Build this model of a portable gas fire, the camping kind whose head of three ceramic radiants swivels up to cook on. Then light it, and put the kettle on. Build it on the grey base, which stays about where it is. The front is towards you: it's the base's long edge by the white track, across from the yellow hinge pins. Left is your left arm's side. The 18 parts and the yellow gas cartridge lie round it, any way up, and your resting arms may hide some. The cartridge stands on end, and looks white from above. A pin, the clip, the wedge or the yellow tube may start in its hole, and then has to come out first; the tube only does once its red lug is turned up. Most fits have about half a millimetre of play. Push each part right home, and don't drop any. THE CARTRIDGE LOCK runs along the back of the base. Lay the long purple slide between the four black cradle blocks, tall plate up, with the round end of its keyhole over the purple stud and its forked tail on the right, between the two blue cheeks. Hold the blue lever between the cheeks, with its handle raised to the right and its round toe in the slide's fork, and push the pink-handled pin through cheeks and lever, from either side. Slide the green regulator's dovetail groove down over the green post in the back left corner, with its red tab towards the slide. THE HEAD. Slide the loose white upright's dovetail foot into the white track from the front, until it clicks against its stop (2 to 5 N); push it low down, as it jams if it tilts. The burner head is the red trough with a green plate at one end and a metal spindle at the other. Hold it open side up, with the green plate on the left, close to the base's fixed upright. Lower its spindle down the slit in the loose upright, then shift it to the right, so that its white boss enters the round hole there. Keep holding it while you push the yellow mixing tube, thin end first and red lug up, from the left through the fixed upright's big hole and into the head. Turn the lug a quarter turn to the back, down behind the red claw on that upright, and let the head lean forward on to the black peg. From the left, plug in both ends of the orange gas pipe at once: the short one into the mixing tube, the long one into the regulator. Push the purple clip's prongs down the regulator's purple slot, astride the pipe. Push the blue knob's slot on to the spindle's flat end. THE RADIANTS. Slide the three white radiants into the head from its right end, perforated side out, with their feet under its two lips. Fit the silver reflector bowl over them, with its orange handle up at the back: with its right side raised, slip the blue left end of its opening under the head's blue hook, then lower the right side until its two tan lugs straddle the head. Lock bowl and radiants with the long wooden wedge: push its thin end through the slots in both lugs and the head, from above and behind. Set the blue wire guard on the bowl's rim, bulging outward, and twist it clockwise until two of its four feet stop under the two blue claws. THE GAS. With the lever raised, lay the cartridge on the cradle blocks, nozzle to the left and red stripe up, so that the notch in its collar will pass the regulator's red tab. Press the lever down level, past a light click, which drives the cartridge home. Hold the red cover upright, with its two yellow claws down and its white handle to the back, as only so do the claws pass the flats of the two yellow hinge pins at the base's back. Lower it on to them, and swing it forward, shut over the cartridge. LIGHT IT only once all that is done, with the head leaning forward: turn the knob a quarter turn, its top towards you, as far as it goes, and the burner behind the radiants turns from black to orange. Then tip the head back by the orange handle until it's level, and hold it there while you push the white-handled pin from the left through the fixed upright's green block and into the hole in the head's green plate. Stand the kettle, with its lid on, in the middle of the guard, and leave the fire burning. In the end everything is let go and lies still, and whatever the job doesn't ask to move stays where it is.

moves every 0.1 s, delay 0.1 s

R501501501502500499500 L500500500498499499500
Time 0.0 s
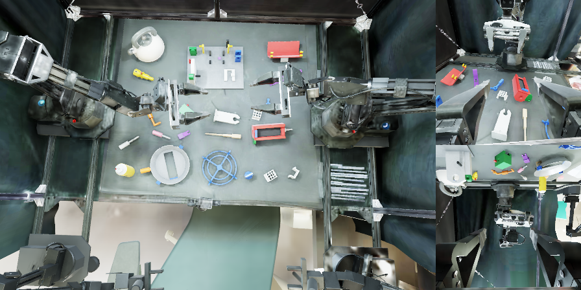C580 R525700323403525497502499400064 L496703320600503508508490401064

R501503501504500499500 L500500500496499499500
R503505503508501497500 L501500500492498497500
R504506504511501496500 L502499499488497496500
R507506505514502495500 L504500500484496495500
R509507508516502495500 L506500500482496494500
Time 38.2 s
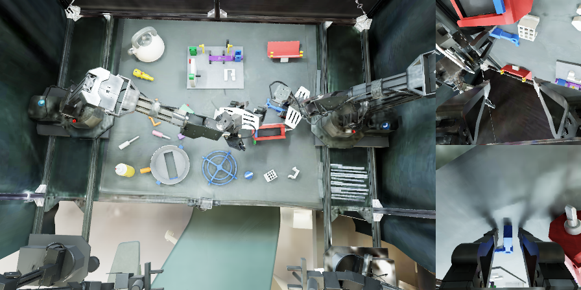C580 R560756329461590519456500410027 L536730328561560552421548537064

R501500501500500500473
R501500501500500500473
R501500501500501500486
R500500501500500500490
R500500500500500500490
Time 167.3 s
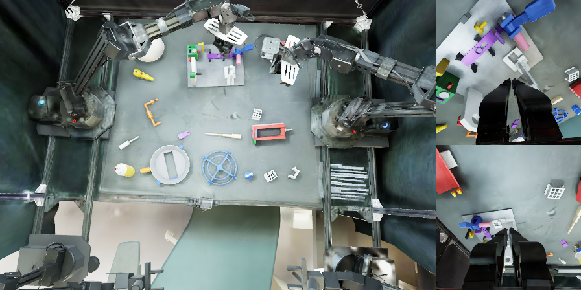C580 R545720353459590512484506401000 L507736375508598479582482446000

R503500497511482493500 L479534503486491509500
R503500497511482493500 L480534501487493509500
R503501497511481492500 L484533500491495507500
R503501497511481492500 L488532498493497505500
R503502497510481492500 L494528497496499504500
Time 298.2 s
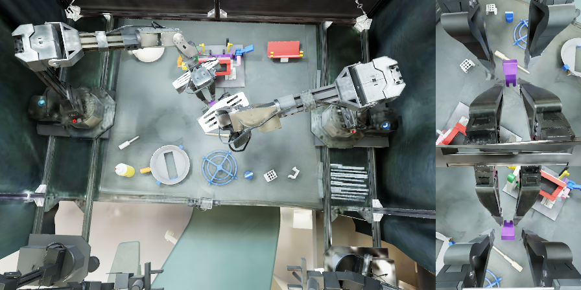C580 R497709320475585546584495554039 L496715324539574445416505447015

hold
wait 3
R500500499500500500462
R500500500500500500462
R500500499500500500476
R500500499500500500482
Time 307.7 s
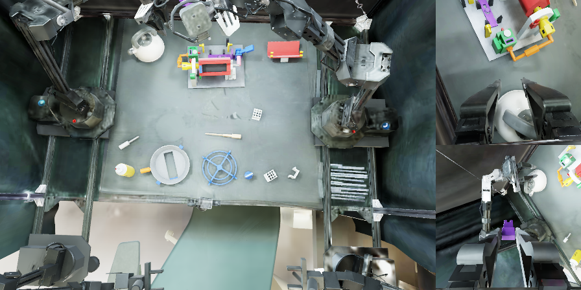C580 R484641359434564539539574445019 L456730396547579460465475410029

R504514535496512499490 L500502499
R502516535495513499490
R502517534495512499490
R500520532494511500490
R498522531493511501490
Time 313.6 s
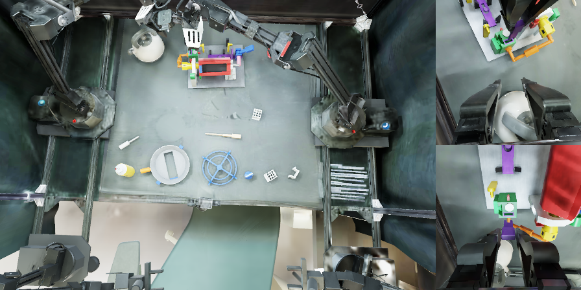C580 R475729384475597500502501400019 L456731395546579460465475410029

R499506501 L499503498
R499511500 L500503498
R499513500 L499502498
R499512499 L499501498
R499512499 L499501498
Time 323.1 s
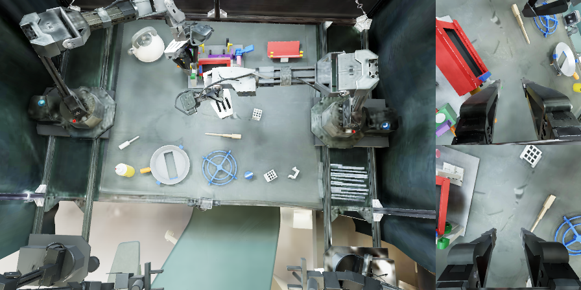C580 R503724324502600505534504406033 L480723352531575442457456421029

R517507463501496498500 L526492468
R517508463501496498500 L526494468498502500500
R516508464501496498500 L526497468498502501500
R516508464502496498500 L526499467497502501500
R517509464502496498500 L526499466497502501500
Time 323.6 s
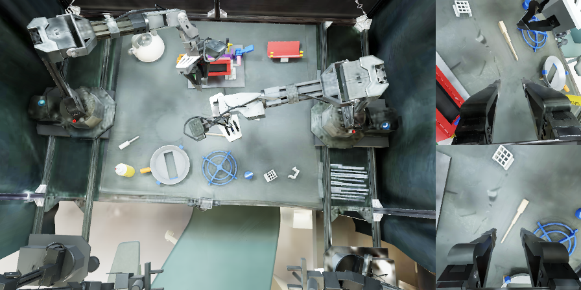C580 R510728307506600506540503408033 L490720337528574439456453424029

R516508465501496498500 L525499468
R516509465501495498500 L525500468498501500500
R516510466501496498500 L525501468498501501500
R516511467501496497500 L524502470497502501500
R516512466501495496500 L523504470497502501500
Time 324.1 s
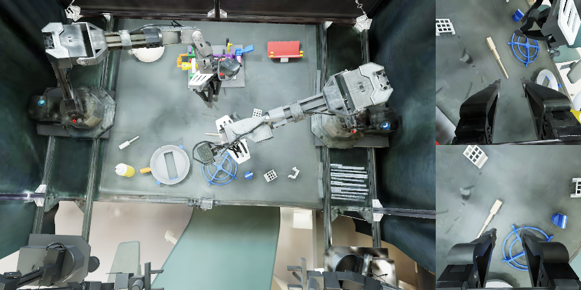C580 R516732292508599509546504411033 L498721322524572435455449426029

R517516465502495496500 L524506469497502501500
R517517467502495495500 L523506470
R517517467502494494500 L522508469497502500500
R516517468503494494500 L523512468497502500500
R513515470502494495500 L521512471497502501500
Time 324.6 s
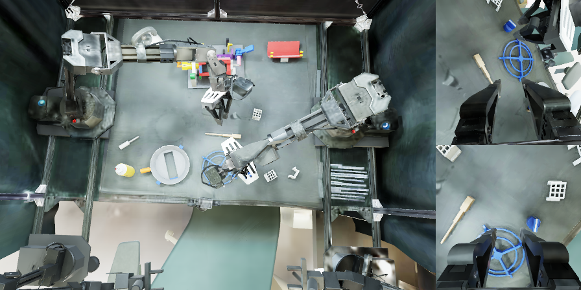C580 R523737277513598511553503415033 L506724308520570432454445430029

R510511474502494496500 L520516473497502501500
R507509479502495496500 L517518477497502501500
R505508483502495496500 L515517480497501500500
R503506488501497497500 L512511485
R501504492500498498500 L510510490498501500500
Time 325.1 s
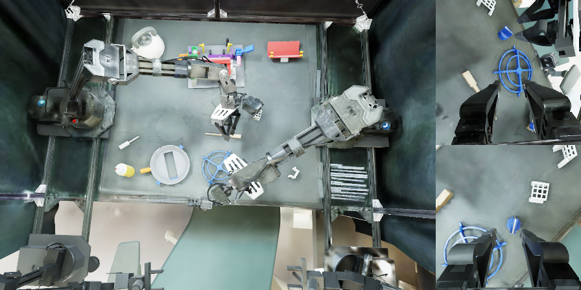C580 R527741269518597515560501420033 L511731297516568429454441434029

R500503495 L509509492
R499502496500498499500 L508509493
R499502496 L507507494499501499500
R500502495501498499500 L507505493
R500502496 L506505495499501499500
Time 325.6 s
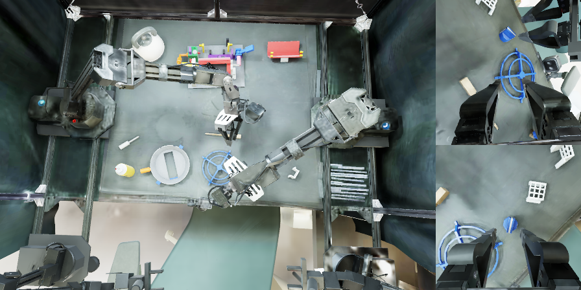C580 R527741267520597516561500421033 L514737294514567427454439435029

R500502497 L506504496
R498502498 L506505497499501499500
R498502498 L505503497
R499501499 L504501498
L504498498
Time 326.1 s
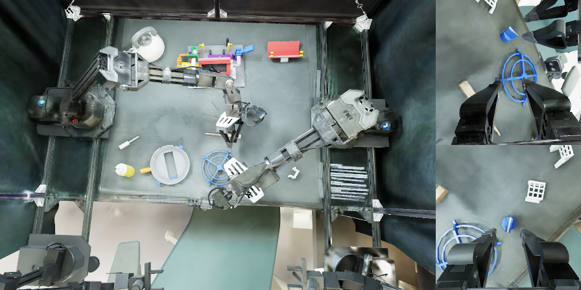C580 R528742266520597516562501421033 L514739292513566426454438436029

L504498498
L504498499
L504498499
L503498499
L502499500
hold
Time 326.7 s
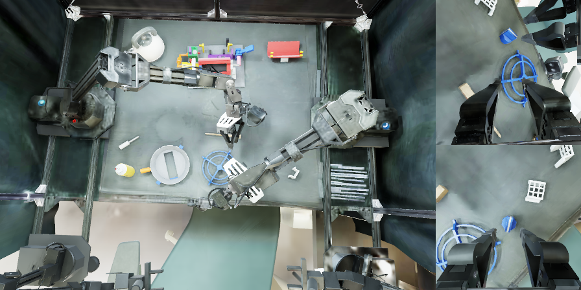C580 R527742266520597517562501422033 L515739292513566426453438437029

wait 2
R500500500500502500500
R501500500500503500500
R500500500500508500500
R499500500499513500500
R499500502500516500500
R498500503500517500500
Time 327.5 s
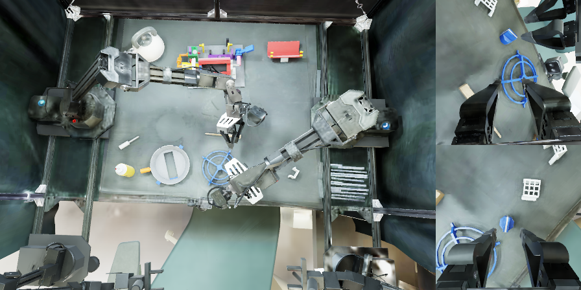C580 R528742265521597515555501417033 L515739292513566426453438437029

R497500504500514500500
R497500504500510500500
R498500503500506500500
R498500503500504500500
R498500503499503500500
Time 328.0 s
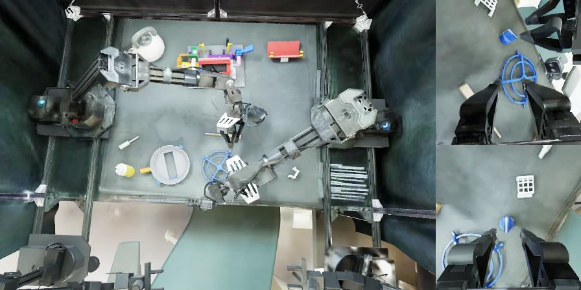C580 R528742265523597512543501410033 L515739292513566426453438437029

R498500503
R497500504
R498500503
hold
hold
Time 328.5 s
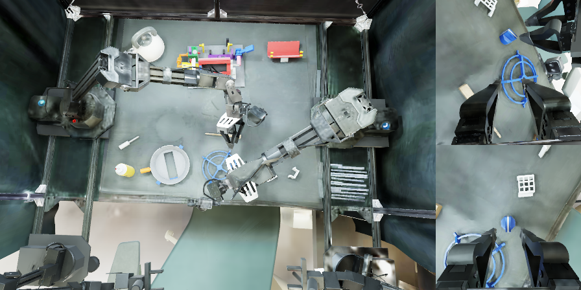C580 R527742266523597511541500409033 L515739292513566426453438437029

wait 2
R501502501
R502504501
R503510502
R505514503
R506516503
R506516503
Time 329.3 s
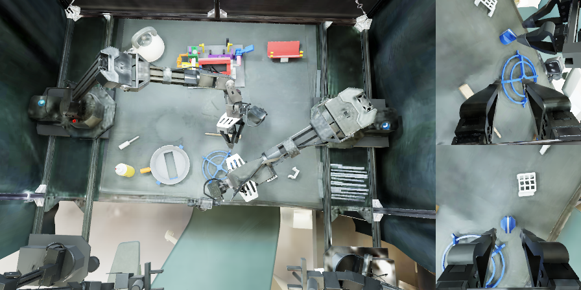C580 R528745266522597510541500409033 L515739292513566426453438437029

R505514503
R505512503
R505511503501500499492
R505512502501500499492
R504511502501500499495
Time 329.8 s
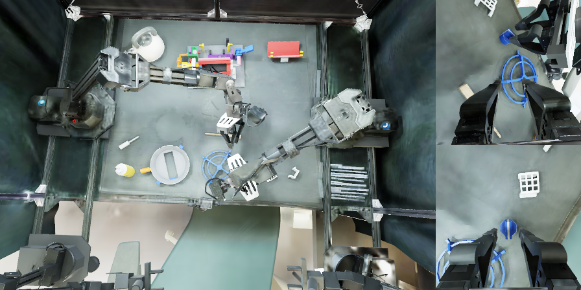C580 R528748267522597510541500409031 L515739292513566426453438437029

R504509502
R504507502
R504506502
R504505502
R503504502
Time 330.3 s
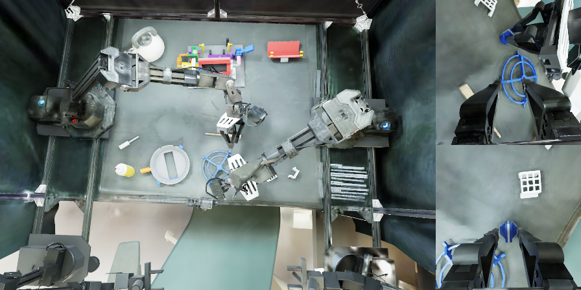C580 R529751267522597510540500409026 L515739292513566426453438437029

R503503501
R503503502
R503503501
R502502501
R501501500
hold
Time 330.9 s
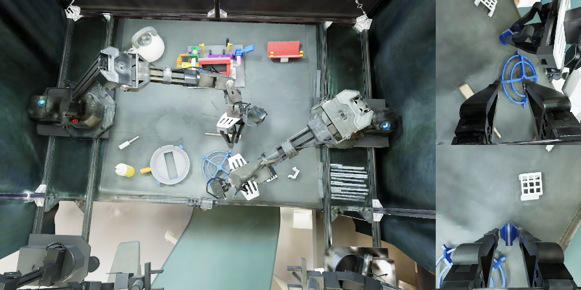C580 R530752267523597511540500409026 L515739292513566426453438437029

hold
hold
R499499500500500500474
R500499500500500500474
R500499499500500500487
R500499499500500500492
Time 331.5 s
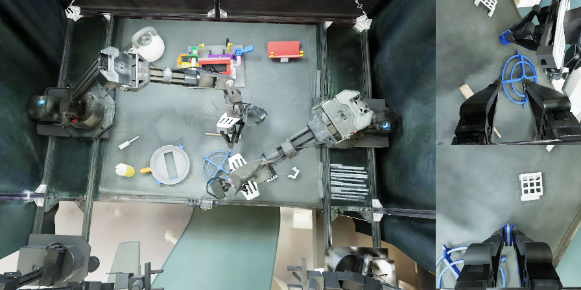C580 R530752268523597511540500409009 L515739292513566426453438437029

R500499499500500500492
R499500499500500500492
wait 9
R502498500499498502492 L500500501501501499500
R504497500499497503492 L500499501503502499500
R508492503498494507492 L500499506507505498500
R513488504497490510492 L500497509511507497500
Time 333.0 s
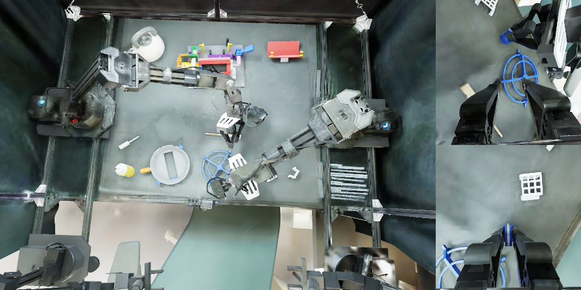C580 R530752268522597510541501409009 L515739292513568427451440436029

R515482506496487513492 L500495516514509496500
R516478506495486516492 L499493522516510496500
R516477510494486517492 L499490531517511496500
R515478512494486518492 L500486536518511495500
R513479515494488517492 L500485541517511495500
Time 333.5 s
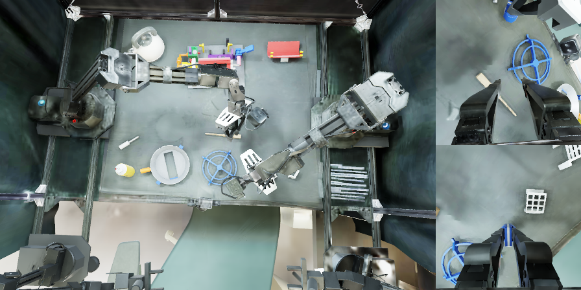C580 R535745271500600506555506417009 L514738300506581442438457434029

R512481515495489516492 L500484546516510495500
R510487512496492512492 L501486539512506496500
R509489513496493512492 L501485540511505496500
R509488516496493513492 L501484541512506496500
R508488516497494512492 L500484540512506496500
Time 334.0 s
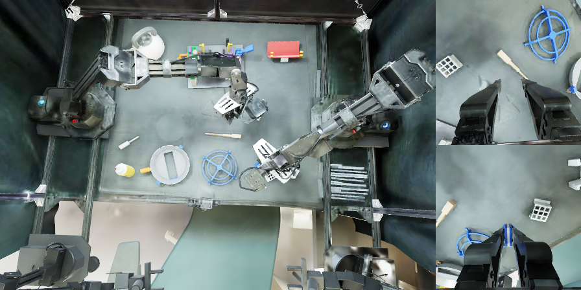C580 R539739276478597498563513424009 L514734315504591458427474437029

R507489518497495512492 L500484542512506496500
R506489520497495513492 L500483545512506496500
R506490521497495513492 L500483544512506496500
R506491522497496513492 L500484546512505496500
R506492523497497513492 L499485546512506496500
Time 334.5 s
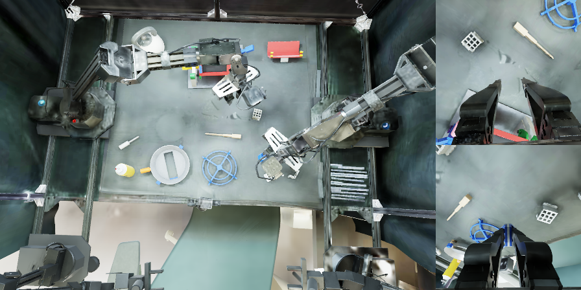C580 R541734282461592491566521428009 L515729330505596472419487442029

R505492522497498513492 L499485545512505496500
R505493523498499514492 L499485546513506496500
R505493525498500515492 L499484547514506496500
R504494523499500513492 L499484542512505496500
R503494526499501514492 L499484543513506496500
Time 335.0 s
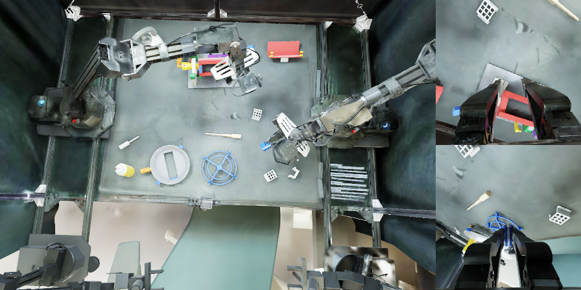C580 R543728292440579485561534429009 L515725349507599490412502453029

R504494529500502515492 L500484546514507495500
R504496524500502512492 L500485538512505495500
R504496526501503513492 L499484538513505494500
R504496531502504515492 L498485541516507494500
R502495537504506517492 L498489540518509495500
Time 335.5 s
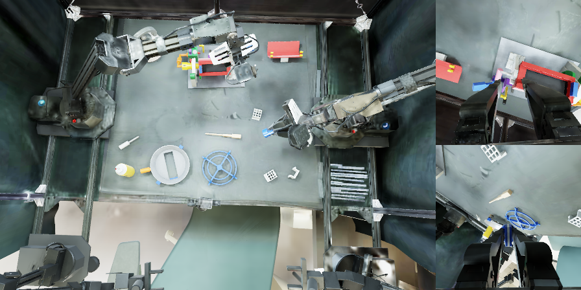C580 R543723303423563487550546427009 L516723364513599507407514466029

R501495540504508517492 L497492537518509495500
R501496541506509515492 L497495529516508495500
R501497542507510513492 L497496523515507495500
R502501528505507507492 L497496515510505496500
R501503528505507505492 L497495510507503498500
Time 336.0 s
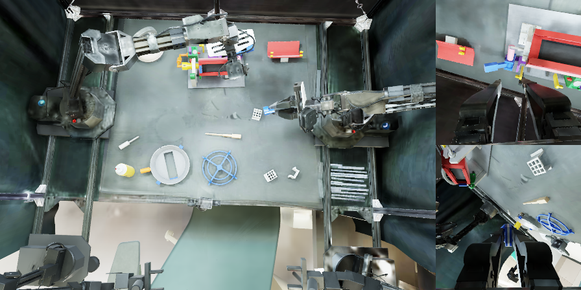C580 R543718320409542503527562427009 L517723375522594526405527484029

R500503531507508505492 L497495506505502498500
R500503533506509504492 L497495505504501498500
R500506536504509502492 L498494504503500499500
R498507537505508501492 L498494503
R499508537504508501492 L497494503
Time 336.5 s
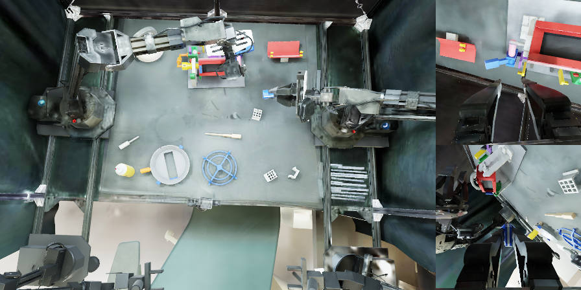C580 R543716333407533517513572431009 L517723377524592530405528488029

R496509536504507501492 L498494502
R494509537503506501492 L498494502
R494507533502505501492 L499494502
R492509534500503502492 L499496501
R490513534500501502492
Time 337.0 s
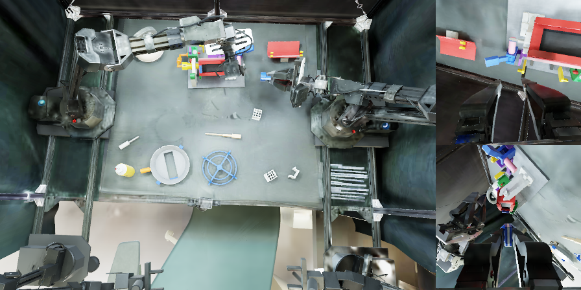C580 R541719349409530527505576435009 L516722378524592531405529488029

R492511530
R491517526498499504492
R488522523497496505492
R490521522496497505492
R491520517495496505492
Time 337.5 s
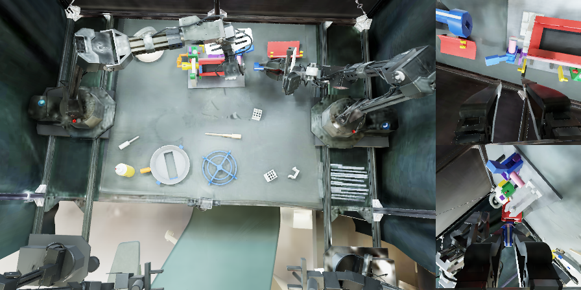C580 R537726361407526525503576435009 L516722378524592531405529488029

R491519511496496505492
R492518508496496504492
R494515506496497504492
R497511504497498502492
R497509502498499502492
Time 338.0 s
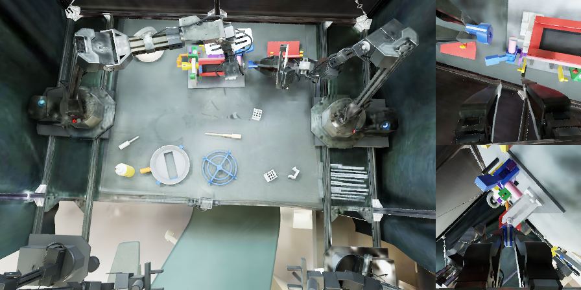C580 R532732366404521518503572431009 L516722378524592531405529488029

R496508501498499501492
R496507500498499502492
R496508499498498501492
R497506498
R496504497
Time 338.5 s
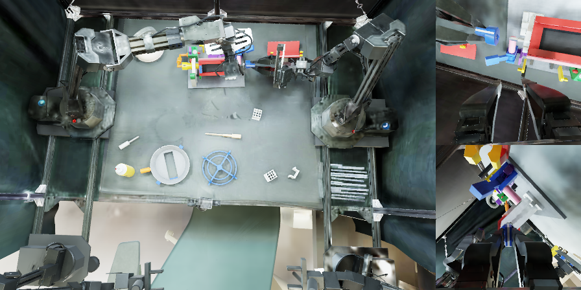C580 R530735367403519516502571430009 L516722378524592531405529488029

R496502497
R497502496
R499502496
R500503497
R501503497
